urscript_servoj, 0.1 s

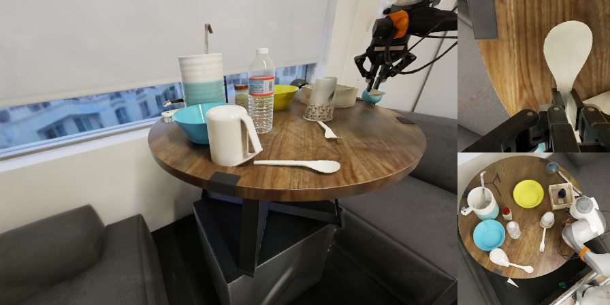R joints -13 -24 -5 -145 -14 130 49, 421 -165 79, 11 -18 -98, 84 55 -1, 12. Camera 205 489 191, 74 -48 -48, -57 -82 -7
servoj([-0.2268, -0.4215, -0.0805, -2.5263, -0.2488, 2.2719, 0.8466])
rq_move(220)

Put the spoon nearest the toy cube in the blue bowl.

servoj([-0.2267, -0.4363, -0.0801, -2.5356, -0.2392, 2.2728, 0.8524])
rq_move(254)
